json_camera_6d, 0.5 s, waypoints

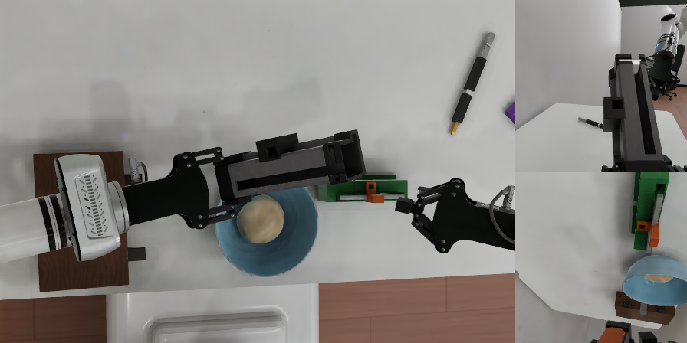R 182 42 712, -92 -21 33, -13 96 25, 0. L -30 11 688, 88 -21 43, 21 98 4, 44. Camera 854, 22 1 -98
{"right": {"position": [0.182, 0.042, 0.712], "rotation": [0.369, -0.188, 0.910, -0.126, 0.960, 0.249], "gripper": 0.000}, "left": {"position": [-0.030, 0.011, 0.688], "rotation": [0.425, -0.051, -0.904, 0.207, 0.977, 0.043], "gripper": 0.044}}

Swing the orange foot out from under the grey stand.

{"right": {"position": [0.142, 0.029, 0.692], "rotation": [0.190, -0.266, 0.945, -0.212, 0.929, 0.304], "gripper": 0.000}, "left": {"position": [-0.028, 0.009, 0.684], "rotation": [0.415, -0.043, -0.909, 0.206, 0.977, 0.048], "gripper": 0.000}}
